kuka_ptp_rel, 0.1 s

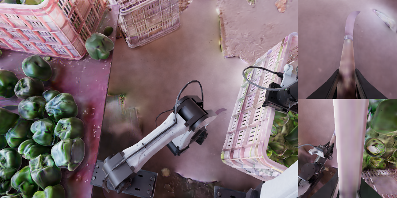R joints -14 111 65 -43 -15 -3, 332 -235 353, 9 24 -97, -18 -95 -25, 16. L joints -40 182 61 76 -4 -11, 306 -46 60, 60 -40 -69, -49 -87 8, 24. Camera 2 2 1062, 37 22 -90, 21 -97 -15

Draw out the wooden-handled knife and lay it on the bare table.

R: PTP_REL {A1 0.01, A2 0.05, A3 0.02, A4 0.04, A5 0.00, A6 0.00}
R: GRIP(0.0)
L: PTP_REL {A1 0.01, A2 -0.05, A3 0.06, A4 -0.06, A5 0.01, A6 0.00}
L: GRIP(0.0)
